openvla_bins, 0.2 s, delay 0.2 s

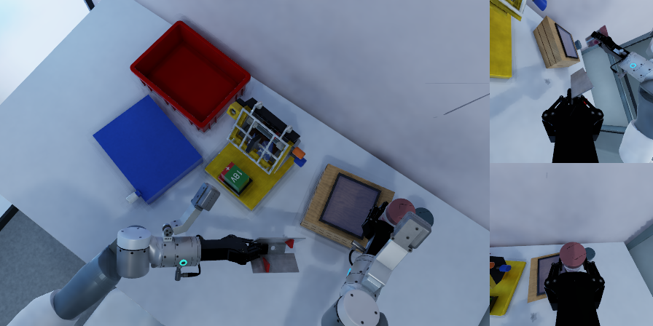R 290 103 861, 50 -52 69, 81 56 -16, 47. L 39 174 910, 94 4 34, 32 26 -91, 3. Camera 1030, 0 -29 -96

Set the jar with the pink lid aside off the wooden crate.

136 142 140 129 128 127 7 128 128 128 83 127 112 0
